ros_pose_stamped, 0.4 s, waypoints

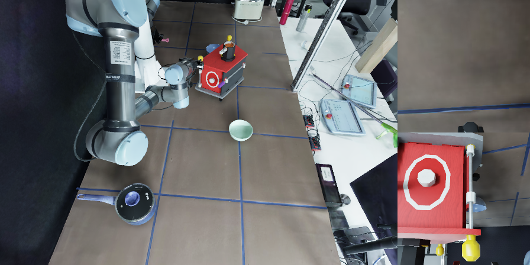R 328 -146 294, 26 88 -39, -96 28 0, 39. L -7 360 77, 11 50 -86, -99 14 -4, 16. Camera 404 -1125 1024, -3 57 -82, 100 7 1
right_pose: {position: {x: 0.3279, y: -0.1460, z: 0.2939}, orientation: {x: -0.501, y: 0.668, z: 0.330, w: 0.441}}
right_gripper: {position: 0.0393}
left_pose: {position: {x: -0.0069, y: 0.3601, z: 0.0770}, orientation: {x: -0.636, y: 0.724, z: 0.160, w: 0.213}}
left_gripper: {position: 0.0164}

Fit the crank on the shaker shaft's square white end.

right_pose: {position: {x: 0.3279, y: -0.1460, z: 0.2938}, orientation: {x: -0.500, y: 0.668, z: 0.330, w: 0.441}}
right_gripper: {position: 0.0391}
left_pose: {position: {x: 0.0194, y: 0.3623, z: 0.0872}, orientation: {x: -0.689, y: 0.685, z: 0.076, w: 0.226}}
left_gripper: {position: 0.0004}
